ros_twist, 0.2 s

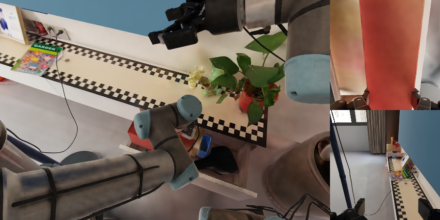R 414 6 795, 33 84 -44, 93 -37 -1, 87. L 359 9 314, 10 29 -95, -94 35 1, 65. Camera 66 -3 1018, 52 -1 -85, 0 -100 1

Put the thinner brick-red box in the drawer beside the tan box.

right_twist: {linear: {x: 0.000, y: 0.000, z: 0.000}, angular: {x: 0.00, y: 0.00, z: 0.00}}
right_gripper: {position: 0.088}
left_twist: {linear: {x: 0.000, y: 0.001, z: -0.057}, angular: {x: 0.00, y: 0.00, z: 0.00}}
left_gripper: {position: 0.026}
